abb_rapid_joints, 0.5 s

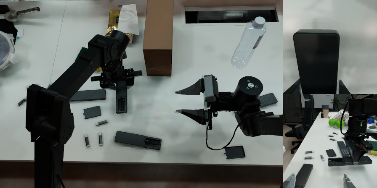R joints 13 109 39 62 -76 -5, 313 -59 151, 1 100 -1, 100 -1 -3, 56. L joints -20 127 107 -65 4 -24, 413 135 44, 0 -8 -100, 6 -99 8, 38. Camera -1 4 864, 43 7 -90, 3 -100 -6
T_ROB_R: MoveAbsJ [12.6,109.1,39.5,62.0,-75.8,-5.1], vmax, fine, tool0;
T_ROB_R: g_MoveTo 55.7;
T_ROB_L: MoveAbsJ [-20.3,127.3,106.9,-65.2,3.5,-23.7], vmax, fine, tool0;
T_ROB_L: g_MoveTo 37.8;

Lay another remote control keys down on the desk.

T_ROB_R: MoveAbsJ [12.6,109.0,39.5,61.8,-75.9,-5.2], vmax, fine, tool0;
T_ROB_R: g_MoveTo 56.2;
T_ROB_L: MoveAbsJ [-20.9,130.5,105.0,-62.6,-0.8,-30.5], vmax, fine, tool0;
T_ROB_L: g_MoveTo 26.5;
